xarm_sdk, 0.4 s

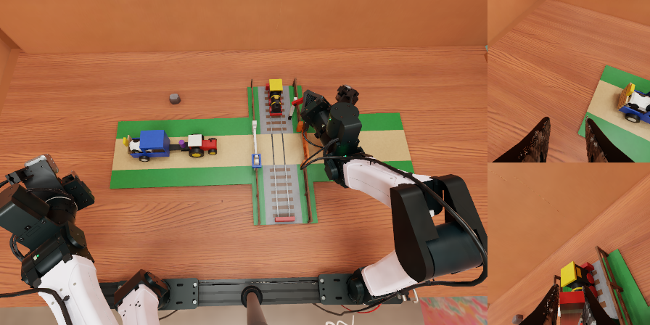R 479 -153 140, 93 19 -30, -10 -67 -74, 17. L 251 423 187, 74 35 -58, 43 -90 1, 32. Camera 61 35 795, 34 -1 -94, -3 -100 0
right.set_servo_cartesian([479.5, -152.6, 140.0, -112.3, -37.4, -64.3])
right.set_gripper_position(147)
left.set_servo_cartesian([251.2, 423.2, 186.6, 178.9, -54.6, 26.6])
left.set_gripper_position(285)

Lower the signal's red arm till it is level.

right.set_servo_cartesian([468.5, -170.2, 94.8, -100.5, -2.5, -68.0])
right.set_gripper_position(93)
left.set_servo_cartesian([251.2, 423.3, 186.8, 179.0, -54.7, 26.5])
left.set_gripper_position(288)
